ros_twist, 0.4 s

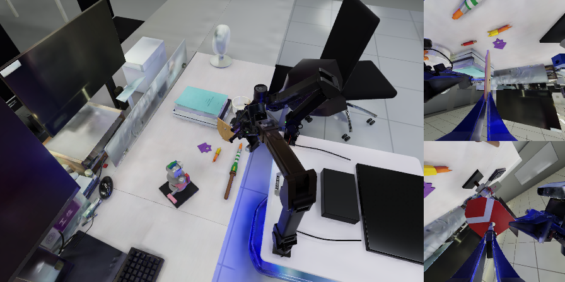R 284 -137 198, 49 87 -8, -64 42 65, 10. L 284 -57 236, 62 -38 -69, 51 86 -1, 4. Camera 201 627 1023, 16 -60 -79, -97 -26 0

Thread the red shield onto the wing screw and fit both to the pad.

right_twist: {linear: {x: 0.007, y: 0.019, z: 0.004}, angular: {x: 0.43, y: 0.73, z: -0.01}}
right_gripper: {position: 0.000}
left_twist: {linear: {x: -0.001, y: 0.000, z: -0.002}, angular: {x: 0.00, y: 0.01, z: 0.00}}
left_gripper: {position: 0.000}
